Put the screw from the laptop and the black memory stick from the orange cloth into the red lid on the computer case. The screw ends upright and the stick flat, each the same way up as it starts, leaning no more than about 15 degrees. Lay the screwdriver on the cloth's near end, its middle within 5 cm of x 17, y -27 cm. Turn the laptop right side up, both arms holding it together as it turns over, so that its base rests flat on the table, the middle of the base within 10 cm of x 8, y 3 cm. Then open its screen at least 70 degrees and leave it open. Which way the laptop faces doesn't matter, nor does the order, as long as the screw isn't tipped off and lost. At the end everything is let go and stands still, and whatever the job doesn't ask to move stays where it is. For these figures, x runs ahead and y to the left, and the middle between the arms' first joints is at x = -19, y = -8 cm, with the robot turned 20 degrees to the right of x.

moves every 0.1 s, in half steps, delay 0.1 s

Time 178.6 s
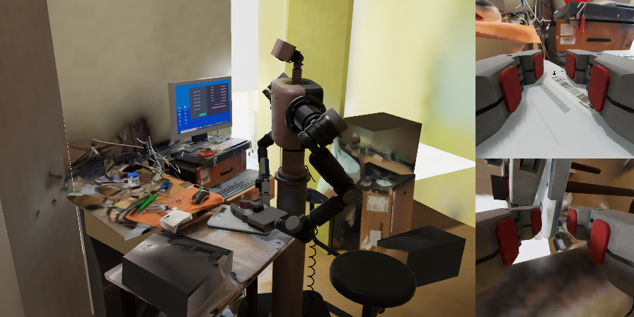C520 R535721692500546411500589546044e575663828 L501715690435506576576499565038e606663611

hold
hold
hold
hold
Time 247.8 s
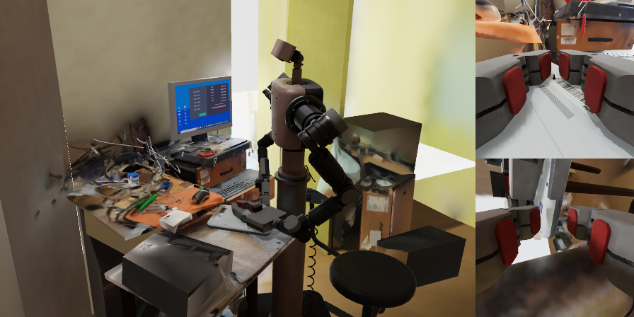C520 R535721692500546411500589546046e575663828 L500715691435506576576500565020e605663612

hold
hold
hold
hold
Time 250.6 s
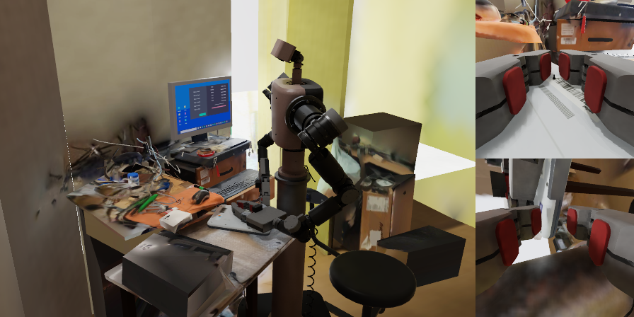C520 R535721692500546411500589546044e575663828 L500715691435506576576500565020e605663612

hold
hold
hold
L502502498
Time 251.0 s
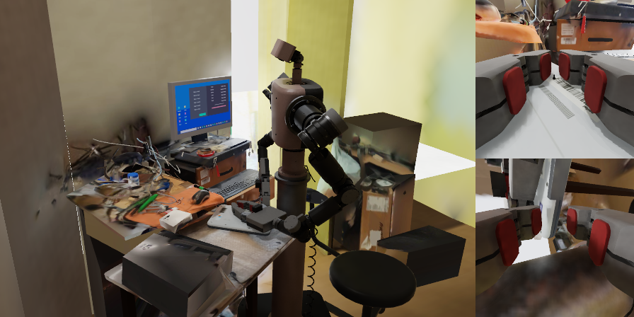C520 R535721692500546411500589546045e575663828 L500715691435506576576500565020e605663612

L504502496
L505502494
L505500494
L502500496
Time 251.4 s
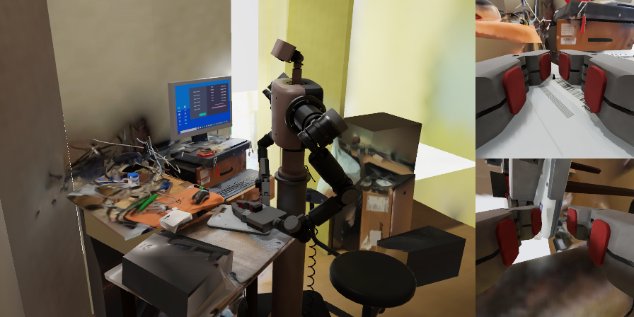C520 R535721692500546411500589546044e575663828 L500715691435506576576500565020e605663612

L504500496
L504500496
L502502496
L502502496
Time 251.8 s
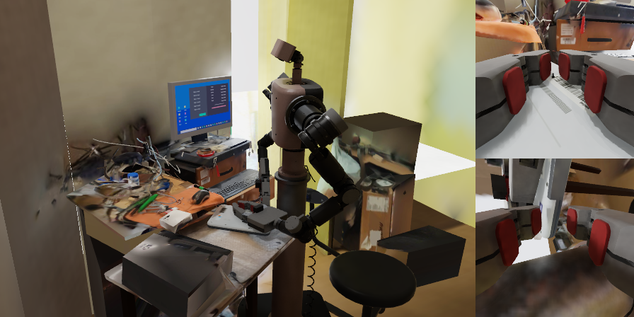C520 R535721692500546411500589546044e575663828 L501715690435506576576500565020e606663611

L502502496
L502500496
hold
L502502498
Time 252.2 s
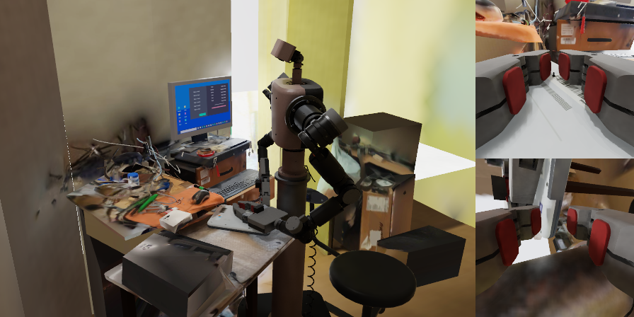C520 R535721692500546411500589546044e575663828 L501715689435506576576499565020e606663611

L502502496
L502502496
L502502498
hold
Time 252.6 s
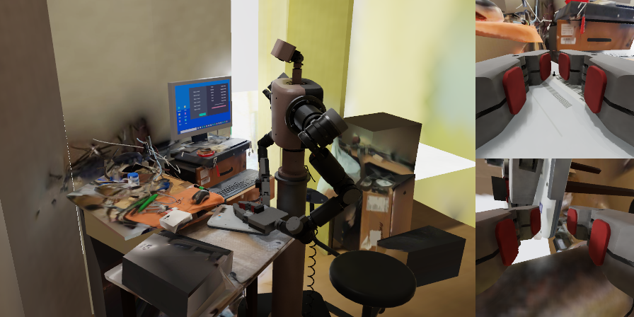C520 R535721692500546411500589546044e575663828 L502715689435506576576499565020e606663611

hold
hold
hold
hold
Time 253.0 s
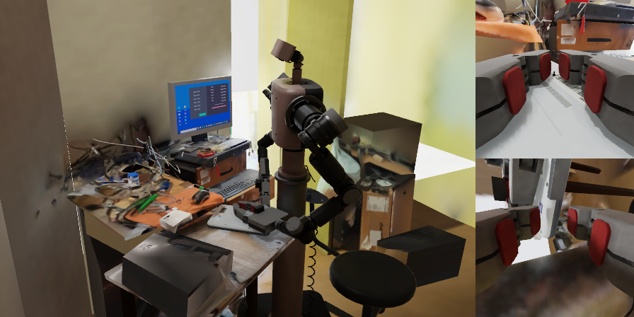C520 R535721692500546411500589546045e575663828 L502715689435506576576499565020e606663611

hold
hold
hold
hold
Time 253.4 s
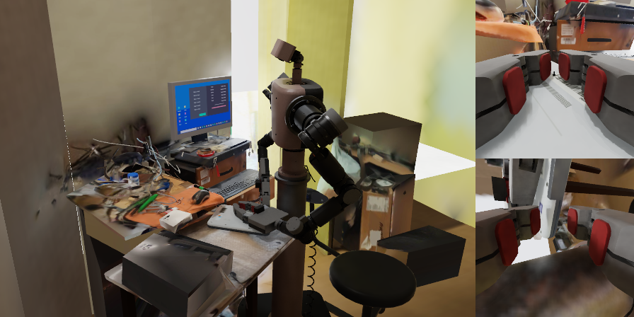C520 R535721692500546411500589546045e575663828 L502715689435506576576499565020e606663611

hold
hold
hold
hold
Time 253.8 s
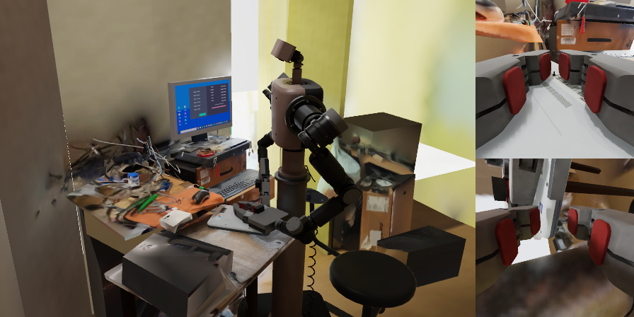C520 R535721692500546411500589546046e575663828 L502715689435506576576499565020e606663611

hold
hold
hold
hold
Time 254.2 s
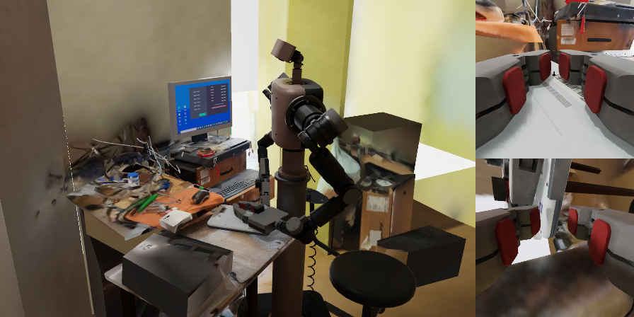C520 R535721692500546411500589546046e575663828 L502715689435506576576499565020e606663611

hold
hold
hold
hold
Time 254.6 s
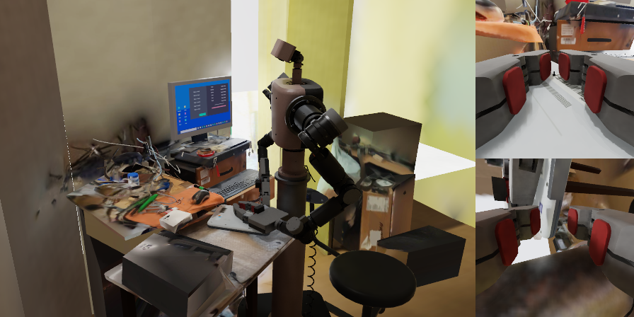C520 R535721692500546411500589546046e575663828 L502715689435506576576499565020e606663611

hold
hold
hold
hold
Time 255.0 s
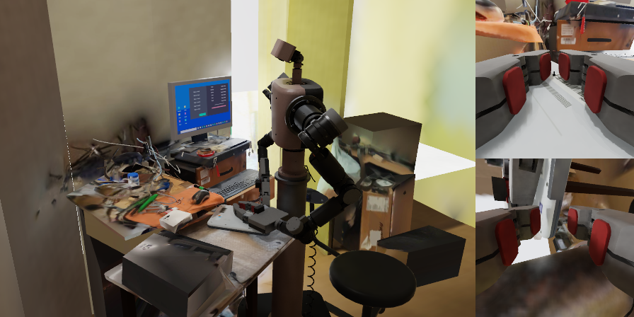C520 R535721692500546411500589546046e575663828 L502715689435506576576499565020e606663611

hold
hold
hold
hold
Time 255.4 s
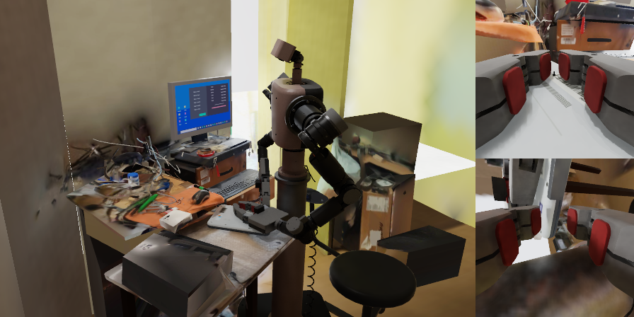C520 R535721692500546411500589546046e575663828 L502715689435506576576499565020e606663611

hold
hold
hold
hold
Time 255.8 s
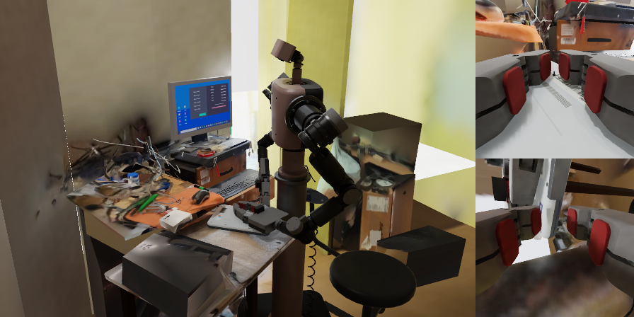C520 R535721692500546411500589546044e575663828 L502715689435506576576499565020e606663611

hold
hold
hold
hold
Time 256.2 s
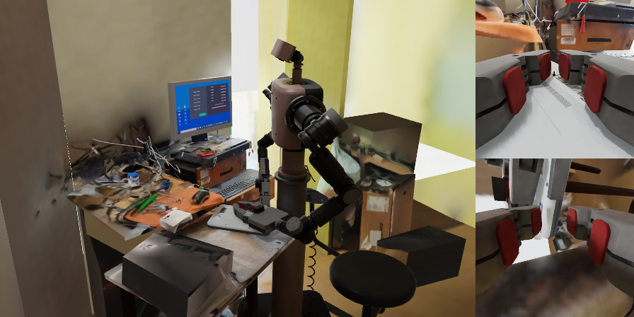C520 R535721692500546411500589546045e575663828 L502715689435506576576499565020e606663611

hold
hold
hold
hold
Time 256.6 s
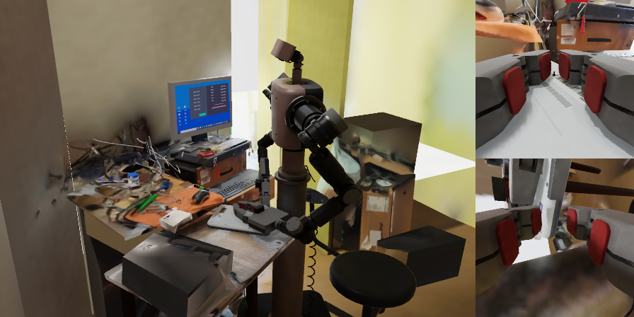C520 R535721692500546411500589546044e575663828 L502715689435506576576499565020e606663611

hold
hold
hold
hold
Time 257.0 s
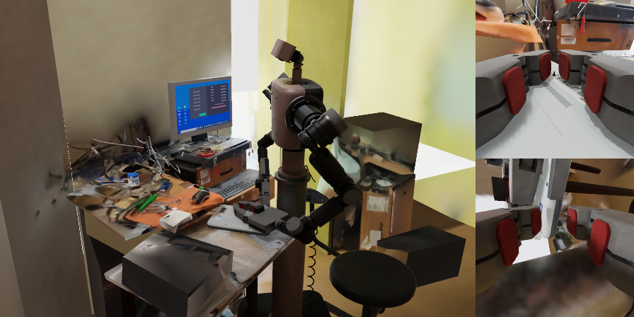C520 R535721692500546411500589546044e575663828 L502715689435506576576499565020e606663611

hold
hold
hold
hold
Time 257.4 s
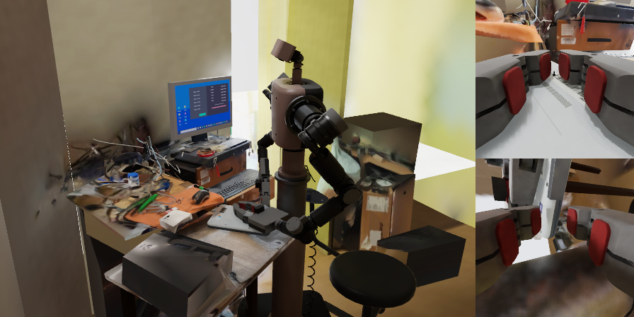C520 R535721692500546411500589546044e575663828 L502715689435506576576499565020e606663611

hold
hold
hold
hold
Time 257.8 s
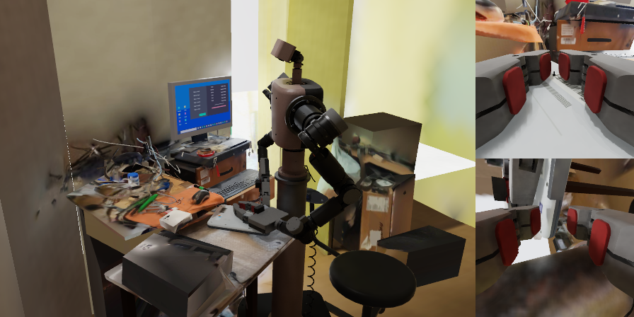C520 R535721692500546411500589546044e575663828 L502715689435506576576499565020e606663611

hold
hold
hold
hold
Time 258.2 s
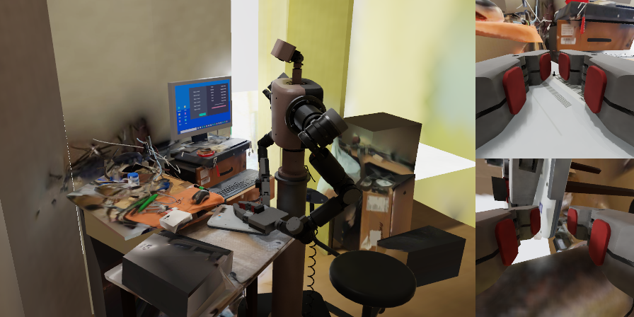C520 R535721692500546411500589546046e575663828 L502715689435506576576499565020e606663611

hold
hold
hold
hold
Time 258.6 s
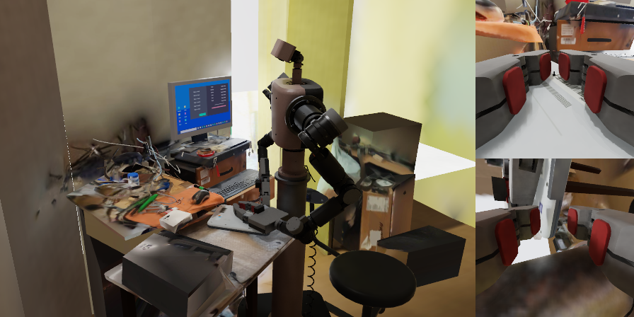C520 R535721692500546411500589546046e575663828 L502715689435506576576499565020e606663611

hold
L500500498
L500500496
hold
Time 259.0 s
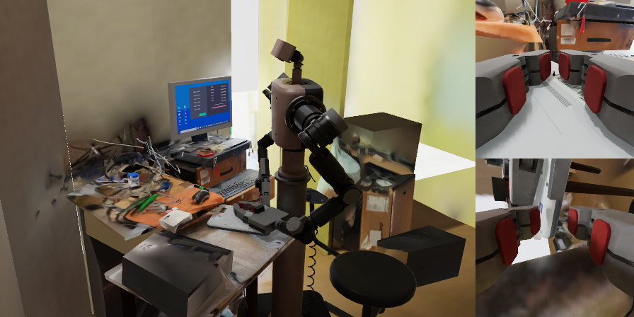C520 R535721692500546411500589546046e575663828 L502715688435506576576499565020e606663610

hold
hold
hold
hold
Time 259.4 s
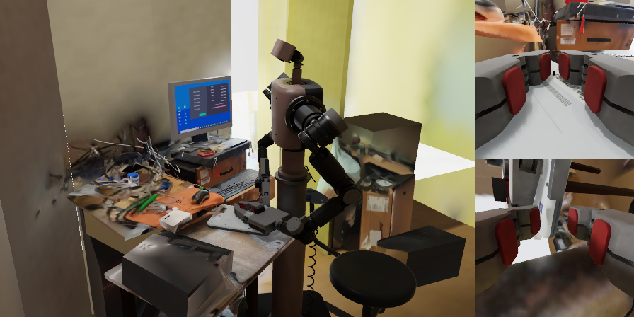C520 R535721692500546411500589546046e575663828 L502715688435506576576500565020e606663610

hold
hold
hold
hold
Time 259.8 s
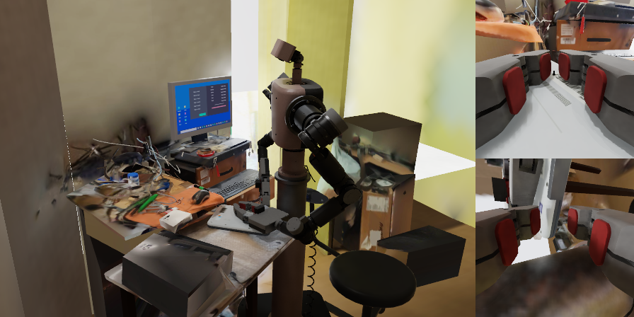C520 R535721692500546411500589546046e575663828 L502715688435506576576500565020e606663610

hold
hold
hold
hold
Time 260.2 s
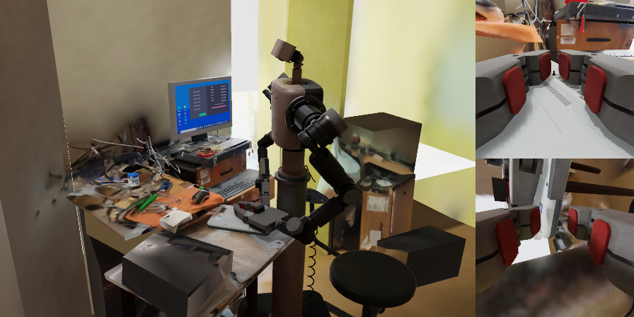C520 R535721692500546411500589546046e575663828 L502715688435506576576500565020e606663610

hold
hold
hold
hold
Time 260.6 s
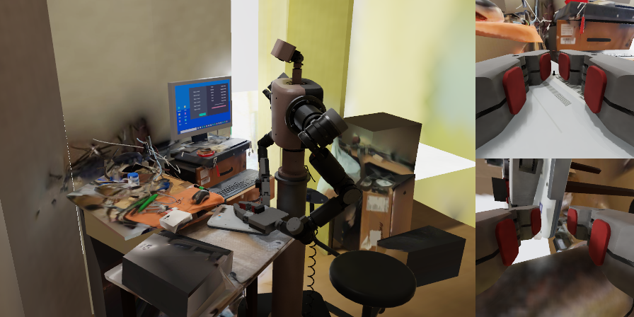C520 R535721692500546411500589546045e575663828 L502715688435506576576500565020e606663610

hold
hold
hold
hold
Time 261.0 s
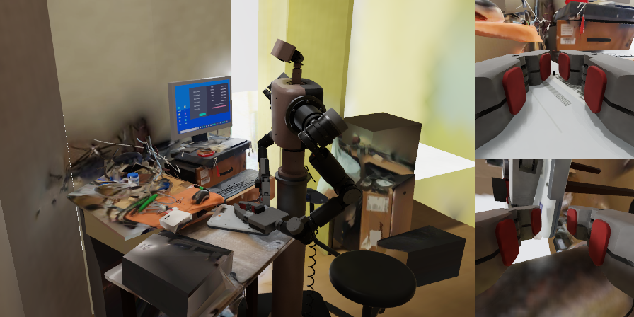C520 R535721692500546411500589546045e575663828 L502715688435506576576500565020e606663610

hold
hold
hold
hold
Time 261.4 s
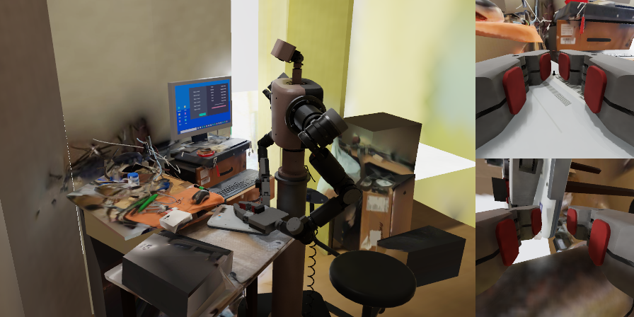C520 R535721692500546411500589546043e575663828 L502715688435506576576500565020e606663610

hold
hold
hold
hold
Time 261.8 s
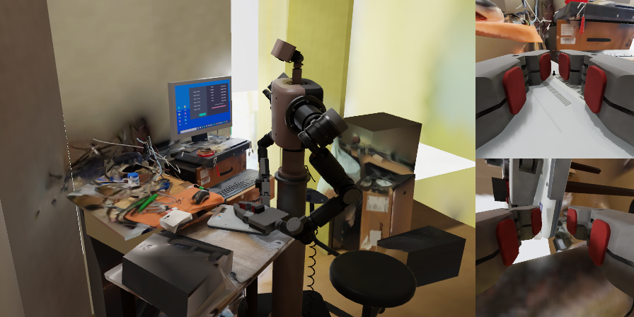C520 R535721692500546411500589546043e575663828 L502715688435506576576500565020e606663610

hold
hold
hold
hold
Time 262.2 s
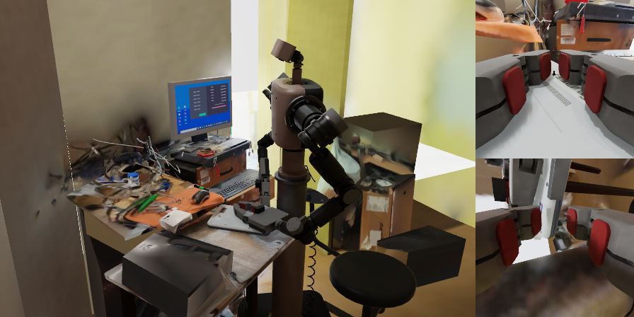C520 R535721692500546411500589546044e575663828 L502715688435506576576500565020e606663610

hold
hold
hold
hold
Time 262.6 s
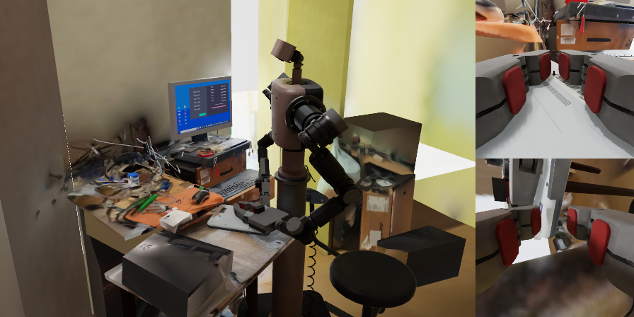C520 R535721692500546411500589546044e575663828 L502715688435506576576500565020e606663610

hold
hold
hold
hold
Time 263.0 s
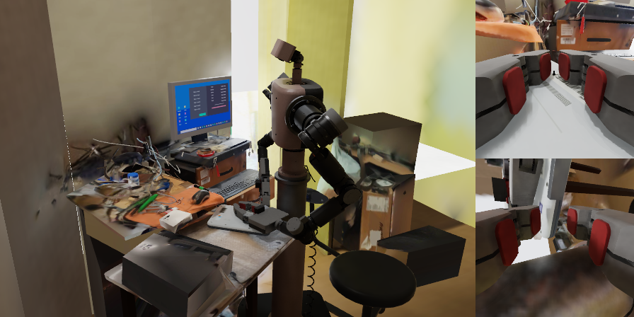C520 R535721692500546411500589546044e575663828 L502715688435506576576500565020e606663610

hold
hold
hold
hold
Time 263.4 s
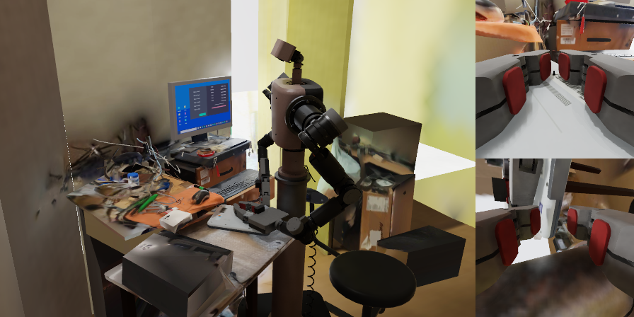C520 R535721692500546411500589546046e575663828 L502715688435506576576500565020e606663610

hold
hold
hold
hold
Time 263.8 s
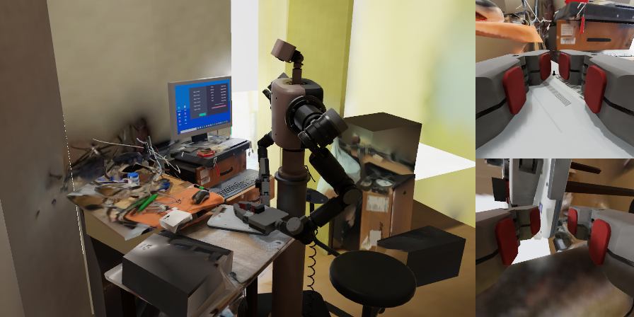C520 R535721692500546411500589546045e575663828 L502715688435506576576500565020e606663610

hold
hold
hold
hold
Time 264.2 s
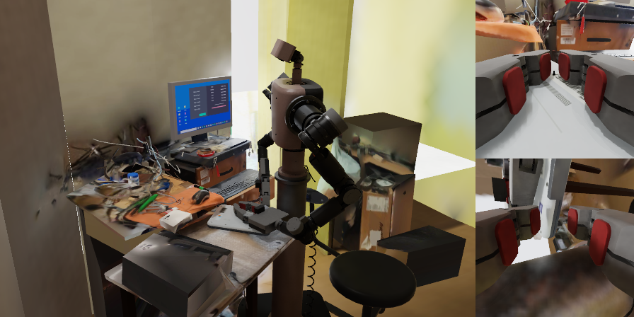C520 R535721692500546411500589546047e575663828 L502715688435506576576500565020e606663610

hold
hold
hold
L500500500500500500491
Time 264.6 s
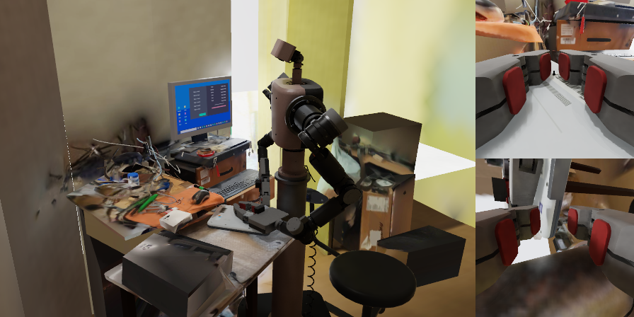C520 R535721692500546411500589546046e575663828 L502715688435506576576500565020e606663610

L500502498500500500491
hold
hold
hold
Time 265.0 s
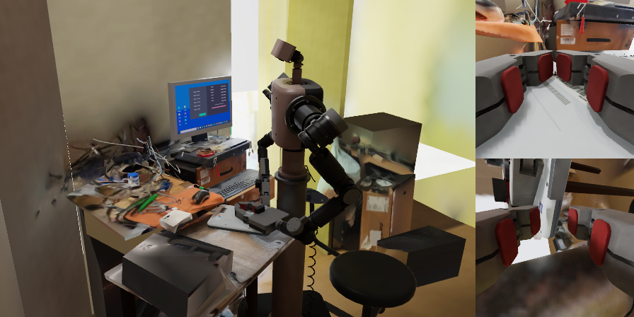C520 R535721692500546411500589546046e575663828 L502715688435506576576499565010e606663610

hold
hold
hold
hold
